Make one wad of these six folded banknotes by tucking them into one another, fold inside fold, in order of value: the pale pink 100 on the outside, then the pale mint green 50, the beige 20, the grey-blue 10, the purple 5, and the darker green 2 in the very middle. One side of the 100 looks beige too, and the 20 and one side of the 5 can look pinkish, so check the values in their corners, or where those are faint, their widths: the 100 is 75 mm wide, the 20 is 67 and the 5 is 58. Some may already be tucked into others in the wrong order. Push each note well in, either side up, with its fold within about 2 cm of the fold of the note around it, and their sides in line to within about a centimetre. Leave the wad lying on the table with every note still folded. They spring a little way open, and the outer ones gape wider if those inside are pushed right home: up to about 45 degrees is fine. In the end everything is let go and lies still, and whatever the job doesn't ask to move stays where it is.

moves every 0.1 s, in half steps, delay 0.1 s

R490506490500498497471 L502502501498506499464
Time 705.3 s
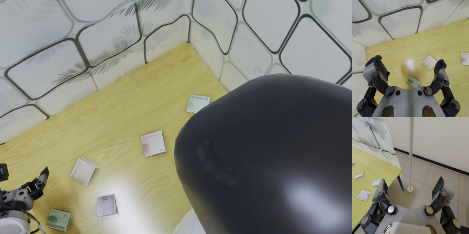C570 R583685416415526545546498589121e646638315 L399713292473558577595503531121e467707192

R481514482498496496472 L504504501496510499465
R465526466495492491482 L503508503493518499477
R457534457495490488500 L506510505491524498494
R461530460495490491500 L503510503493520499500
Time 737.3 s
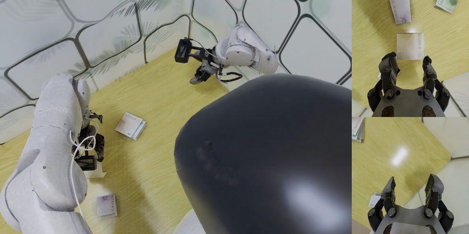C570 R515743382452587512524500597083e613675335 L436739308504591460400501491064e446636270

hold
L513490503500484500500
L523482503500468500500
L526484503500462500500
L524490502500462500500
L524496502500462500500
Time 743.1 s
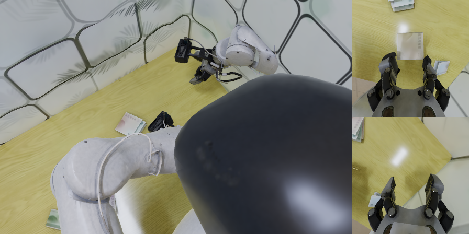C570 R515743382452587512524500597083e613675335 L501742321467592523559500581064e463637278

L474520512500490500500
L474524512500494500500
L473524511499494502500
L478520508499494502500
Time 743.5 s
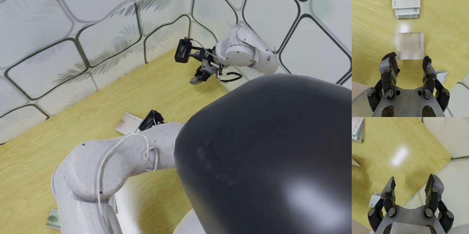C570 R515743382452587512524500597083e613675335 L495746324465591521552500586064e462641277

L484516507
L488514505500496500500
L489512504
L492512501
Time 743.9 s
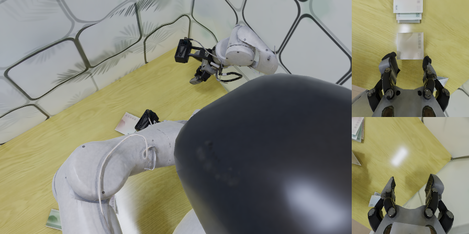C570 R515743382452587512524500597083e613675335 L492749326464591520549500587064e462643277

L493512502
L492512504
L493510502
L496506499
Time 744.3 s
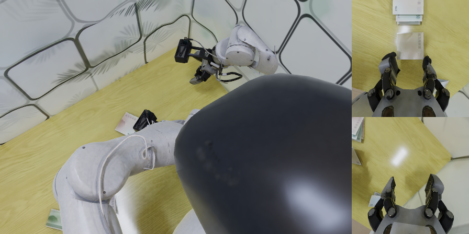C570 R515743382452587512524500597083e613675335 L491750327464591520549500587064e462644277

L498504499
L497502500
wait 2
L493508499
L487512503
L475520508500502500500
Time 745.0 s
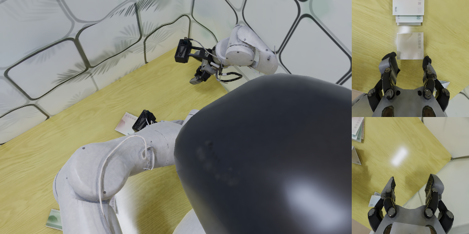C570 R515743382452587512524500597083e613675335 L490752327464591520549500587064e462645277

L464526512
L453524516
L451518522
L469510516e503494503
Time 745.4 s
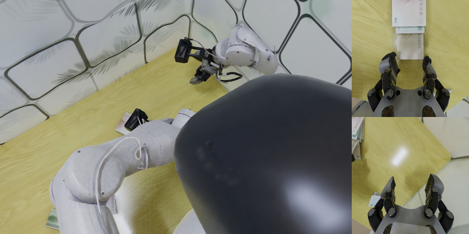C570 R515743382452587512524500597083e613675335 L483756330465591520550500586064e460647276

L474506512e507490504
L472500518
L466500519
L473500514
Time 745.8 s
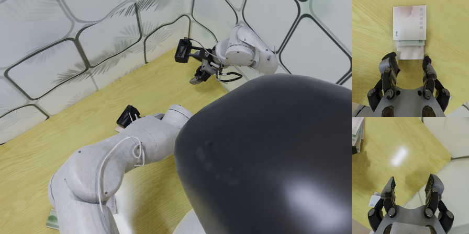C570 R515743382452587512524500597083e613675335 L477758333465592520550500587063e460647276

L480500512
L482500509
L485500506e509488505
L488500505e512486505
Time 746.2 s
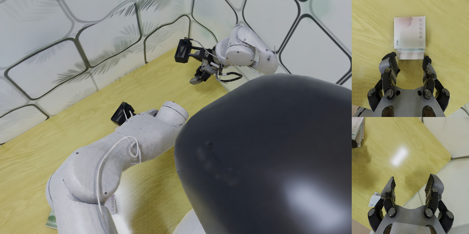C570 R515743382452587512524500597083e613675335 L473758335465592520550500587063e459646276

L491496508
L491498508
L491498508
L492498506
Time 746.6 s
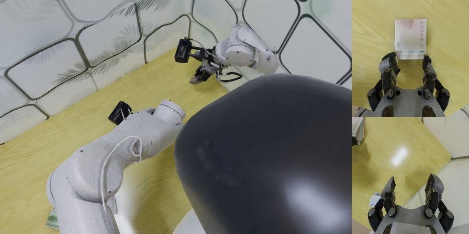C570 R515743382452587512524500597083e613675335 L471758336465592520550500587063e460645276

L495498503
L496498502
hold
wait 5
L500500500499502502520
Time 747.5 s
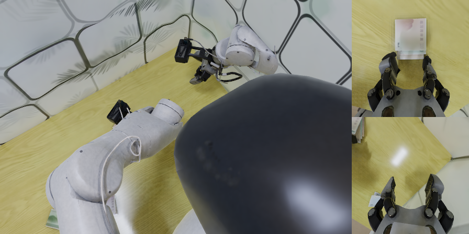C570 R515743382452587512524500597083e613675335 L470757337465591520550500587063e460645276

L500500500499502502520
L506498499500500500513
L508494496
L520478491
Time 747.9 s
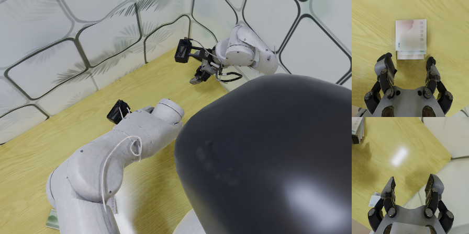C570 R515743382452587512524500597083e613675335 L470757337464591520550501587082e460644276

L530462486500504500500
L540452489500514500500e506448502
L546450488500522500500e509444502
L548460492500532500500
